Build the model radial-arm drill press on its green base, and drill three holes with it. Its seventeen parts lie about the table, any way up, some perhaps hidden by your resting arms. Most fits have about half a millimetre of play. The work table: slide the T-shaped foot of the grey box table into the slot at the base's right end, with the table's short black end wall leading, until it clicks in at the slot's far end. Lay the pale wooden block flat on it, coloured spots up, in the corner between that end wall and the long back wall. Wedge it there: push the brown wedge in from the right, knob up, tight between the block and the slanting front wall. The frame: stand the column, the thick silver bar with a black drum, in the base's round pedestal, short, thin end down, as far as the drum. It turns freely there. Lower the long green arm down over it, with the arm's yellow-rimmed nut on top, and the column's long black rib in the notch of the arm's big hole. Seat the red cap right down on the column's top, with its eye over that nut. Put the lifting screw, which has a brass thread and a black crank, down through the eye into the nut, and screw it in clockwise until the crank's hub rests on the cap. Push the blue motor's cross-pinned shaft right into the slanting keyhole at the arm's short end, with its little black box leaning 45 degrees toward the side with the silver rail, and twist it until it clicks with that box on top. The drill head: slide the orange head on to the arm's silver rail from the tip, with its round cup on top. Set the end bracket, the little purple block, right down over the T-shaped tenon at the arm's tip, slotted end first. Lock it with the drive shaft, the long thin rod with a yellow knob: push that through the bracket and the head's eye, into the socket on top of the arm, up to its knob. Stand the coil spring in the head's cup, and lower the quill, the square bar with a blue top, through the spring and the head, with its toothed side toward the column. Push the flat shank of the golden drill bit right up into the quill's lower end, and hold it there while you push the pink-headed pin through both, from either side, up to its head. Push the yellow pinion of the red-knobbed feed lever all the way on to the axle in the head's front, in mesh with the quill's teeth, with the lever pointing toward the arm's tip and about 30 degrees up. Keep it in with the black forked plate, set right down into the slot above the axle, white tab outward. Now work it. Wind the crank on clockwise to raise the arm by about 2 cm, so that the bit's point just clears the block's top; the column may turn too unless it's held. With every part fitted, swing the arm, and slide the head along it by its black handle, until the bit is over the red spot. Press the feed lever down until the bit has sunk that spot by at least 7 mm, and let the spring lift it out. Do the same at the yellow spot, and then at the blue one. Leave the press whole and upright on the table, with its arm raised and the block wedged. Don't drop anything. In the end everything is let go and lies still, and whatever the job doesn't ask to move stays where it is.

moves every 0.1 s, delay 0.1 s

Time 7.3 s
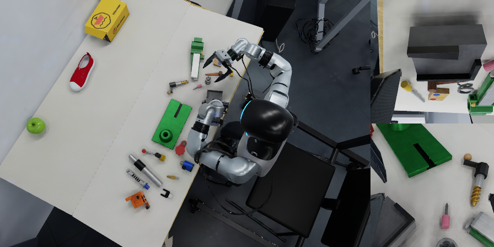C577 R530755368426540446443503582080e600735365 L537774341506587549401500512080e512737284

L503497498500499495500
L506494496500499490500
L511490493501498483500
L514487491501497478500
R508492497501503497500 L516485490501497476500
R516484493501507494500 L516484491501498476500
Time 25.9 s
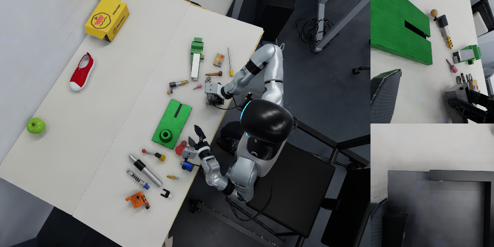C577 R533784350449586507512500599064e582714371 L507764305460531586527414543080e558763241

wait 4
R500487500
R499474501500498500490
R495468503499490499490
R492471504499482499490
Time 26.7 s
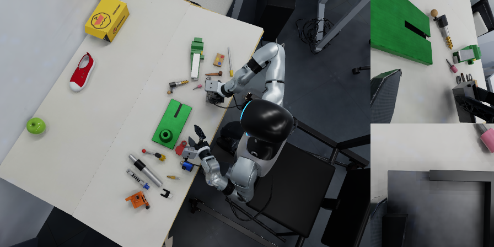C577 R532777352447585506509499600064e584710370 L507764305460531586527414543080e558763241

R490479507499478498490
R488484510501478499490
R485489508501478499490
R483491507501478500490
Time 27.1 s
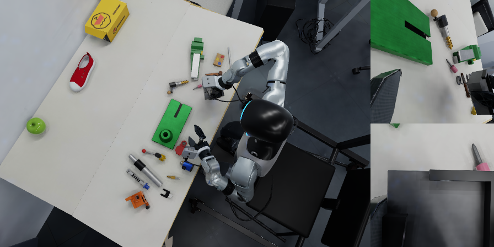C577 R528771354450586490482501598064e584707369 L507764305460531586527414543080e558763241

R482493506501478501490
R480495506502478501490
R478497504502477502490
R476498503502477503490e481510501
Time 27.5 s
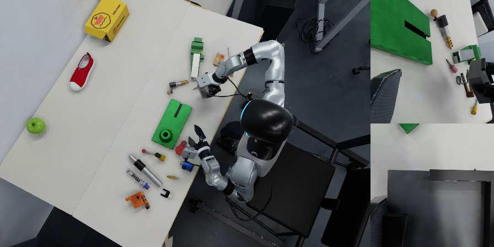C577 R523770354456586476455502589064e579708369 L507764305460531586527414543080e558763241

R476500502501478503490e481512500
R475501501501478503490
R472500499501478505490
R474504499501478504490
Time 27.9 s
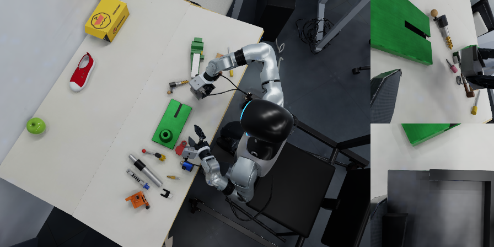C577 R515773354463586464432501574064e570712369 L507764305460531586527414543080e558763241

R474508497501479503490
R476509498502480503490
R482505501501487503490
R485504502501491503490
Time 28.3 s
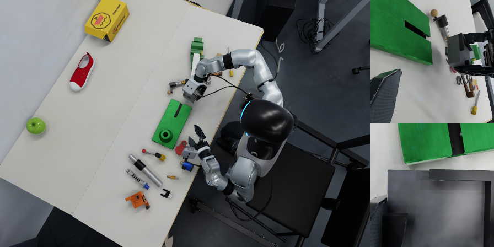C577 R508778351471585456416500555064e561717366 L507764305460531586527414543080e558763241

R487504500501493502490
R488504498501493502490
R490502500501495502490
R491501501500496502490
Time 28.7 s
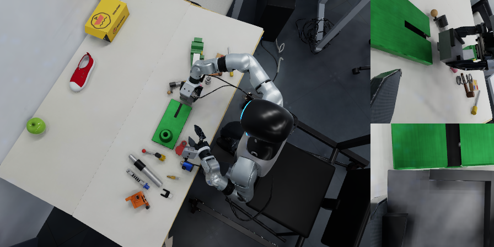C577 R505781350475585454412500547064e557721363 L507764305460531586527414543080e558763241

R491501500500497502490
R491501500500497502490
R491501500500497502490
R492499500500497502490
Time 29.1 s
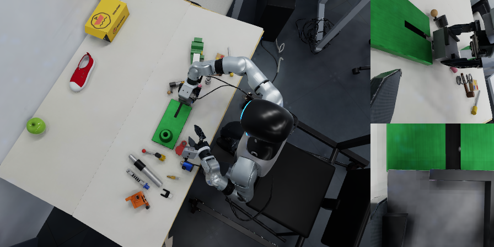C577 R504783349477585453410500543064e554723362 L507764305460531586527414543080e558763241

R493496502
R495495502
R496495502
R496495501
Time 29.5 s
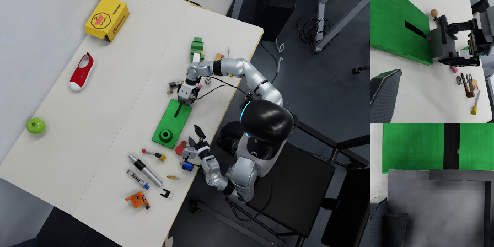C577 R503783349478585453409499541064e553724360 L507764305460531586527414543080e558763241

R496495501
R496495501
R497496501
R498497501
R499498500
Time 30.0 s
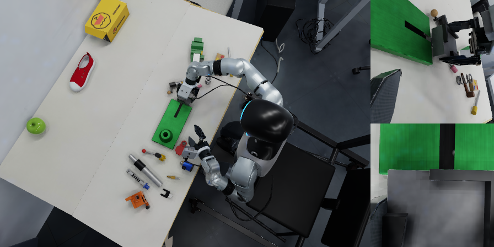C577 R502783350477585453409498542064e553724361 L507764305460531586527414543080e558763241

hold
hold
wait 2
R500501499501501498490
R501502499502501497490
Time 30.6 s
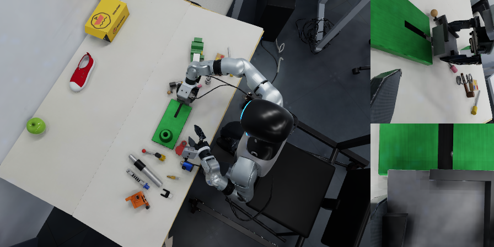C577 R502782350476585453409498542064e553724360 L507764305460531586527414543080e558763241

R500502497501501497490
R500503495
R500502495
hold
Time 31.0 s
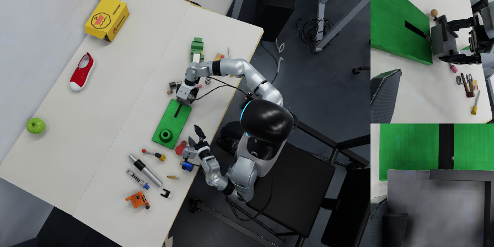C577 R502782348478586453410500543064e552724360 L507764305460531586527414543080e558763241

hold
hold
hold
R500501502502499500490
R500502503
